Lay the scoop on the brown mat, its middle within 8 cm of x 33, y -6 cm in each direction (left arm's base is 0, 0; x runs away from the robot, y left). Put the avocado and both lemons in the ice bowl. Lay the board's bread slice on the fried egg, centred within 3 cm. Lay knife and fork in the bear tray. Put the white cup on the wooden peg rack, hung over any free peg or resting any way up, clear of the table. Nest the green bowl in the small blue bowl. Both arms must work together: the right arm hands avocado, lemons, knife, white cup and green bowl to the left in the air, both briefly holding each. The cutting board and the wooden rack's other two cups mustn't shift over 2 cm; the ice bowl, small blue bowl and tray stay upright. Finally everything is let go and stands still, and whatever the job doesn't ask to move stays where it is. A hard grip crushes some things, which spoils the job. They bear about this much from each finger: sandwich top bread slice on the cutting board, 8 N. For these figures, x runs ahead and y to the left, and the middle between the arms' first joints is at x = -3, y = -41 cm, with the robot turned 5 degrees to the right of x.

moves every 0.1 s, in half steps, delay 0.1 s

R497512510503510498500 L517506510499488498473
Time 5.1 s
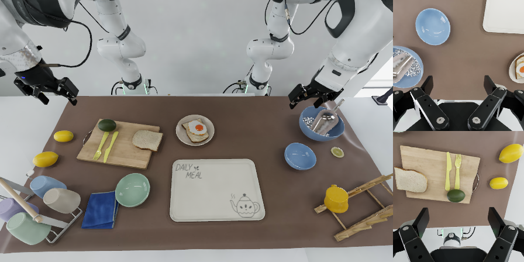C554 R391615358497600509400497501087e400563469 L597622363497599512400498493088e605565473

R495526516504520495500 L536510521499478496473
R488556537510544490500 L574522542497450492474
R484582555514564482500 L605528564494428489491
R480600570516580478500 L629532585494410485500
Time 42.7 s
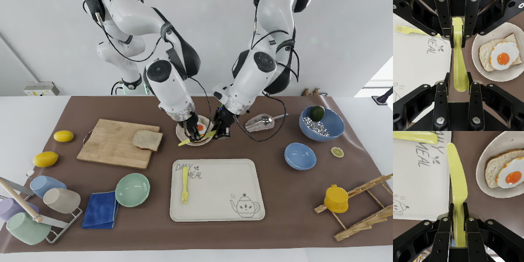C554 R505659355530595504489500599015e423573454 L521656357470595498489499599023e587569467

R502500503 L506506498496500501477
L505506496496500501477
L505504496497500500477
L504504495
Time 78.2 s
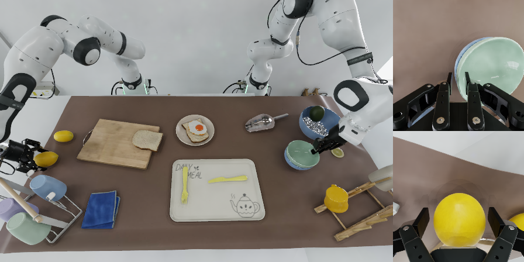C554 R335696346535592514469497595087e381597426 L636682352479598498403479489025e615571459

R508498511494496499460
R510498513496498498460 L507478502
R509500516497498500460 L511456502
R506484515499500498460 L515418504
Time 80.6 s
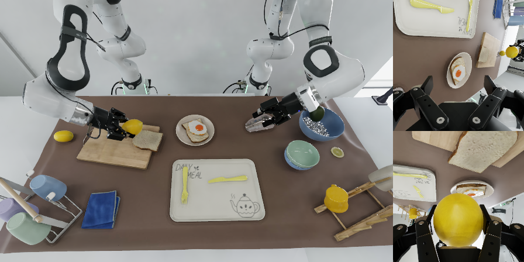C554 R446656364573567513479504598063e402564465 L557644367423564496437423491088e606563483

R676462525511512482490 L379478526488494531500
R677464522510512480490 L381478525488494531500
R677464522508512481490 L382480526487494530500
R671464521510512483490 L382480523489492528500
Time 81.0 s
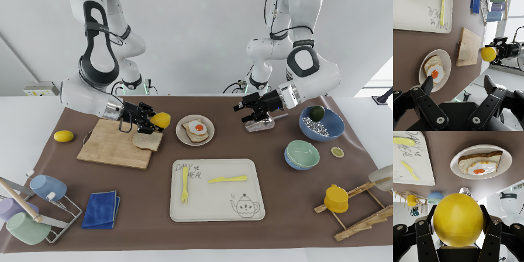C554 R475652370580558512484503599063e406563469 L536640370413550495450413493088e604562484

R667462519510510483490 L384482522490492527500
R633466510509508486490 L385490517491492524500
R600470503507506490490 L386500511491492522500
R554480492507506492490 L390520497492492513500
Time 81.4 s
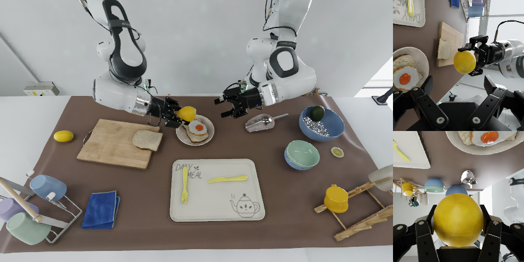C554 R498648375585552510487502599063e409563471 L517636375407537494463407495088e602562484

R525484484506506495490 L394542485494492505500
R510488480506504498490 L402554473496492501500
R506490481504504499490 L410554463496492501500
R506490481 L426546458496492501500
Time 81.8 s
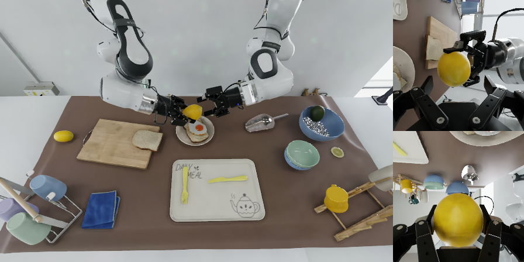C554 R501648375586551510488502599063e410563471 L501640377407535493465406495088e599563481

R506490481 L439540458496494501500
R507490482 L464530462496494501500
R505490484 L482522466496492501500
R506494485 L494516469496492501500
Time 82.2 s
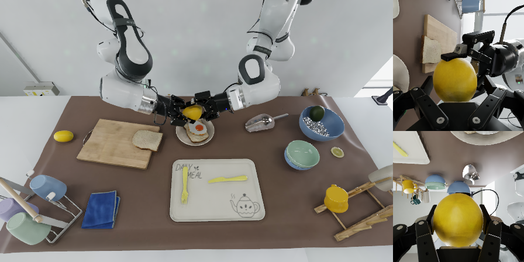C554 R501646374586550509490500599063e410563471 L493643375406535494466406495088e596565475

R504500489 L501514474494492499500
R504504495 L502514476494492499500
R503506498 L502514476494492499500
R503504500 L500514483496494501500
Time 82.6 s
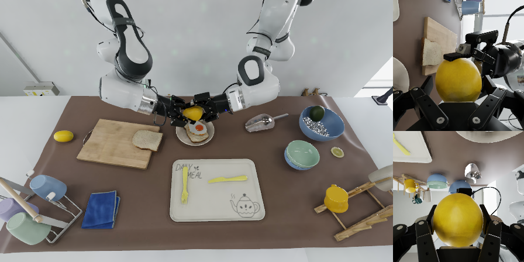C554 R501646373586550509490500599063e410563470 L493644373407535492466406496088e596565474

L499512488
L497508492
R497498502 L499502496
R498496504
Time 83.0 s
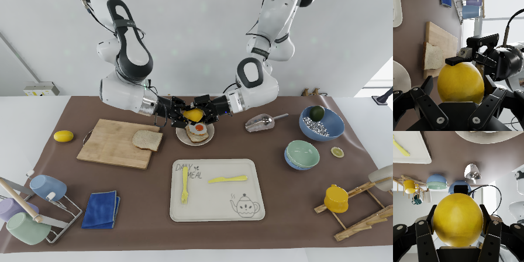C554 R502647372586550509490500599063e411563469 L493645372407534490466406496088e595566473

R500496503
R500498503
R500498503
R501498504
R500498503
R500498503 L501498502500500500460
R500498503 L501498502500500500460
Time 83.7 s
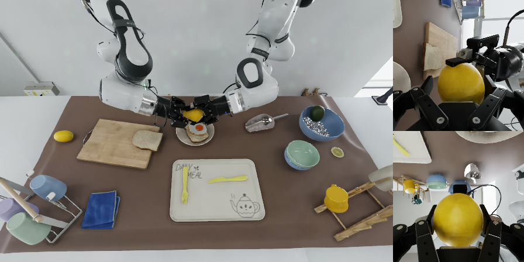C554 R502647372586550509489500599063e411563469 L493645372407534490466406496087e595566473

R500498503 L501498502500500500460
R501498504 L501500502500500500460
R502496506 L501502504502500499460
R502496506 L501502504502500499460
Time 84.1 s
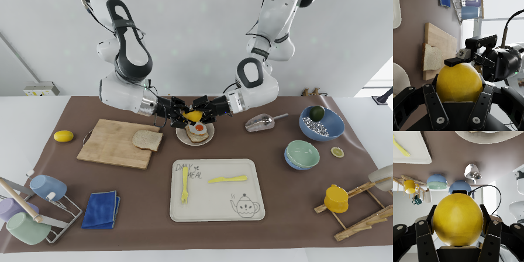C554 R501647372586550509490499599063e411563469 L493645371407534490466406496065e595566473

R502496506 L501502504502500499460
R502496506 L501502504
R502496506 L501502504
R501496504 L501502504
R502496506500498500524 L502502503
R501496504500498500524 L502502503
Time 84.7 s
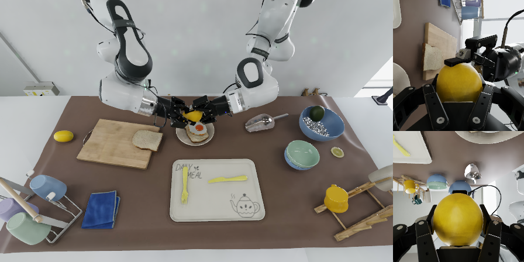C554 R501647372586550509489500599065e410563470 L493645371407534490466406496065e595566473

R482486503500498500524 L522494506
R464478499500500500520 L542488506
R409472486500502503508 L594474509503496498490
R360470480502504506500 L639458518506494495490
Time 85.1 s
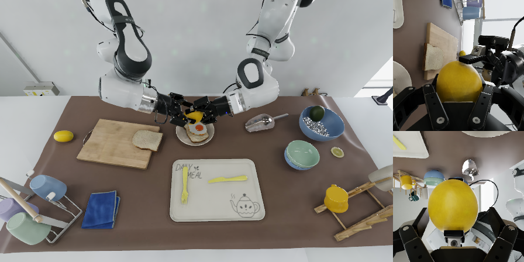C554 R501642374587549511487502599087e408562472 L496646371407535489465406496065e596565475

R317490483503506510500 L678456531517486490490
R294510489504508515500 L701458541524480485490
R288536501504508519494 L710468550530474480490
R294552509503508520494 L706476555533472478490
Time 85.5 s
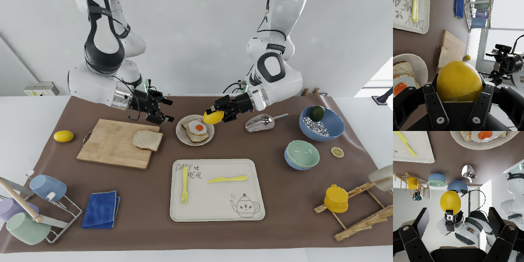C554 R474638371584553510487502599087e403561476 L523643371412544483459410483064e602563486

R298562511503506520494 L702484556535468476490
R301564512503506520500 L700488553536468475490
R300564510503506520500 L696492551538466477490
R299562509500506520500 L696492548539466476490
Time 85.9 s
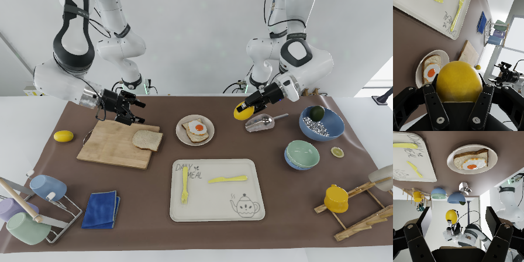C554 R445644373579561509488501599081e398561479 L553642375422558478453422460064e607562500

R299560509500506520500 L695494546539464476490
R299560509500506520500 L694494545540464473490
R299562509501506522500 L694494545540464473490
R298564504503504520500 L692492543541464472490
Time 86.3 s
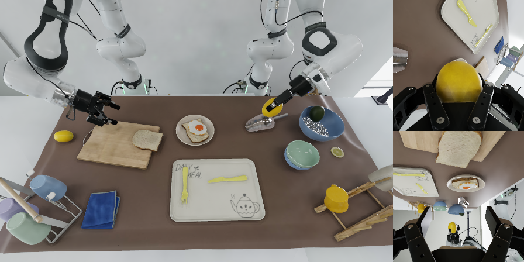C554 R414650376573568505491502600081e395561479 L587643380437574477453441435064e607562508

R296564501504504522500 L693490537541464472490
R292566493504504522500 L695490533541462472490
R288570491505502524500 L696490531541462472490
R287570493505502524500 L697494529544464472490
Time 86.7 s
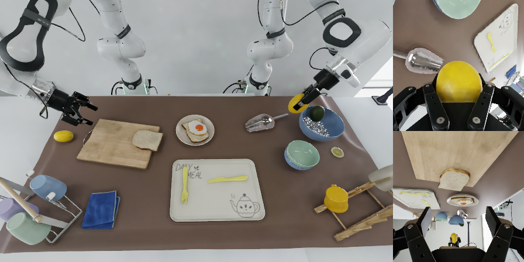C554 R390655377567574503492503600081e392562475 L612642384451585480459458419064e606562508

R285570494507502522500 L699500525545464474490
R285570497507502522500 L701504521545464474490
R283572498508502524500 L703510517546464475490
R283574501508502524500 L703514517545466476490
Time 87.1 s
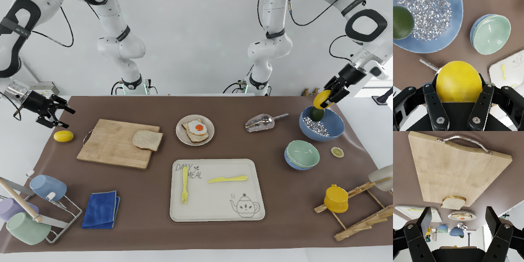C554 R362662377560580500493504600081e388565466 L641642389467594488471478407064e608562502

R297586503510500523500 L679540515540470480490
R309598506510500523500 L654566515535474484490
R369602506510500517500 L601600512527482490490
R424602505510500513500 L563622510520490493490
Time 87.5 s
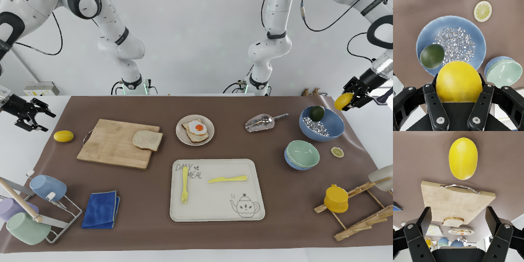C554 R338671378554584500494504600081e384570455 L663650390476597499483494402064e613562490

R459578498507500510500 L536622508514494495490
R472550496506500508500 L521616512509496496490
R476530495503502508500 L515598516508498497490
R475522496502502506500 L509582516
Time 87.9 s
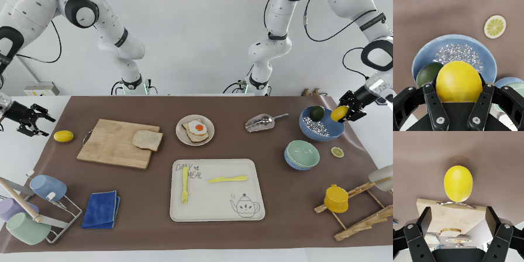C554 R336678379552585503493501600081e382573450 L667668389477597502485499401064e617563482

R473522498502502506500 L508568514
R473522498502504506500 L507560512
R476522501504502505500 L507542510
R480518503 L506526508
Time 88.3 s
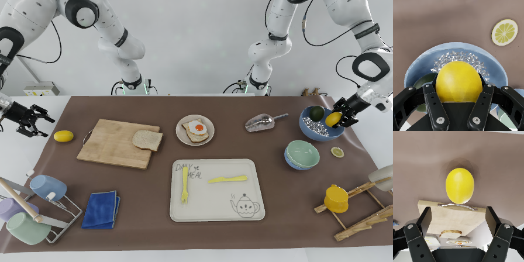C554 R334679378551586503493501600081e382574449 L667678390478598503486500401064e618564479

R484514502 L506512508
R490506500 L506504508
R494500499 L506504508
L506504508
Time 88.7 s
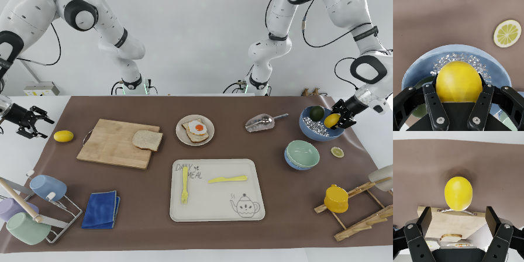C554 R333681378550587503494500600081e381575448 L667678390479598503486500401064e618564478

R501494502 L506504508
R504496505 L505502506
R504496505 L504502505
R504496505
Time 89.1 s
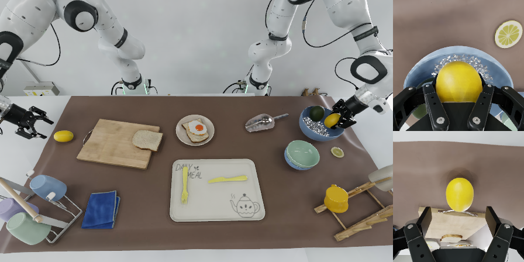C554 R332681378550587503494500600081e381575448 L668679391478598503485500401064e618564478

R504496505
R504496505
R502498503 L497498500
R502498503 L497498500
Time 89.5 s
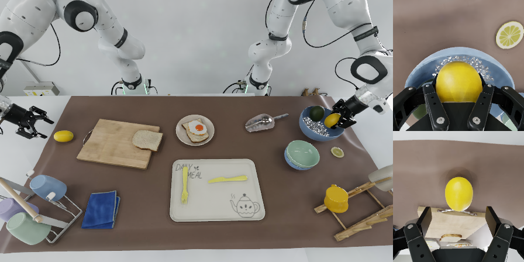C554 R333681378550587504493499600081e381575448 L668679392478597504485501401064e618564478

hold
hold
hold
hold
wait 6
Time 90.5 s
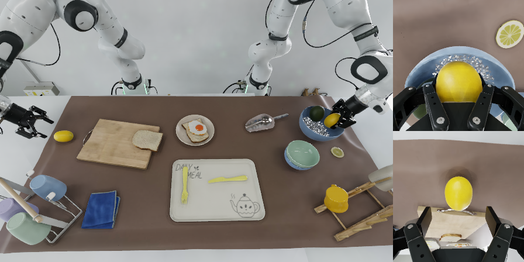C554 R333680378550587504493499600081e381575448 L668679391478597504485500401064e618564478

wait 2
R514524502 L500500500500500500516
R527544502 L499500498500500500516
R543572500 L500500500500500500516
R555592496 L500500500500500500511
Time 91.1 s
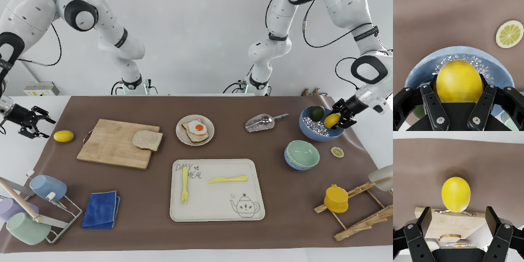C554 R335684380550586505494498600081e382575448 L668679391478597504485500401081e618564478

R552584493
R544572489493502500500
R525544484492502499500
R511524482492504499500
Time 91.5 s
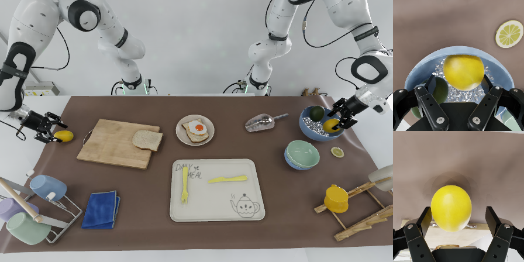C554 R342695382549587507492496600081e384575447 L668679391478597504485500401081e618564478

R503512480492504499500
R499508478492504499500
R500506480492502499460 L504476499
R500506480492502499460 L509452498
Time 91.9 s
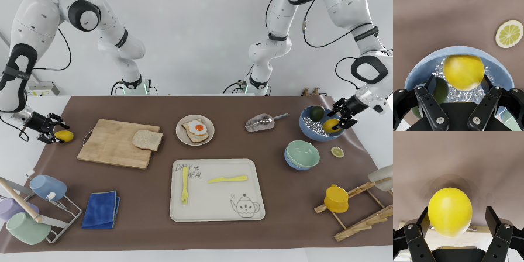C554 R342696381550587506493498600081e384575447 L667678391478597504485501401081e618564478

R501508484494502499460 L515410496
R500508490497502500460 L520380497
R495486494500500500460 L504360499496502501500
R492462496500500500460 L487356502491504502500
